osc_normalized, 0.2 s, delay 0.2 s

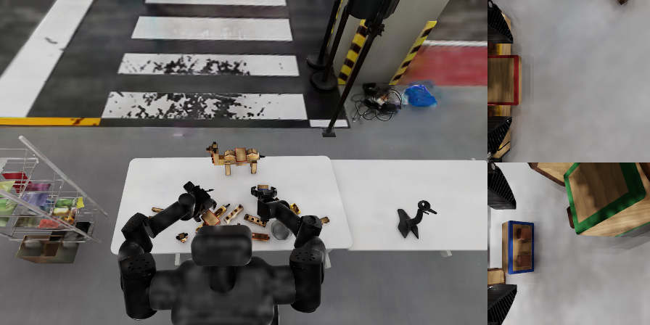R 603 -207 27, 71 -5 -71, 7 100 0, 88. L 438 125 51, 0 0 -100, 68 -74 0, 87. Camera -94 -38 1429, 53 -4 -85, -4 -100 2

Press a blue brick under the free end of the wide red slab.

[0.009, -0.001, -0.019, 0.000, 0.000, 0.000, -0.81, 0.003, -0.001, -0.025, 0.000, 0.000, 0.000, -0.82]
